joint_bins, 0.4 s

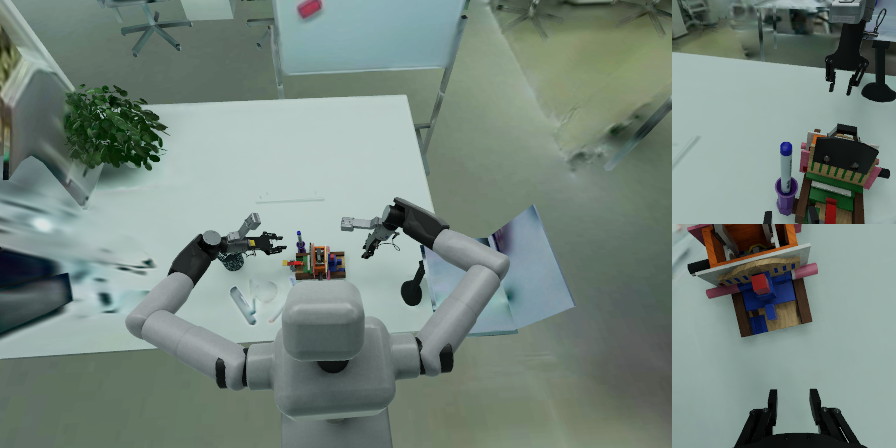R joints 88 47 -105 -88 45 43 48, 448 -144 109, 2 30 -95, 97 -25 -6, 31. L joints -67 59 94 -76 -60 -6 -48, 493 167 129, 25 -82 -51, -95 -30 1, 37. Camera -170 4 1345, 51 -3 -86, -6 -100 0

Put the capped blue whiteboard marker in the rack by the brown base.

128 128 128 128 128 128 128 116 127 130 128 127 128 128 127 134
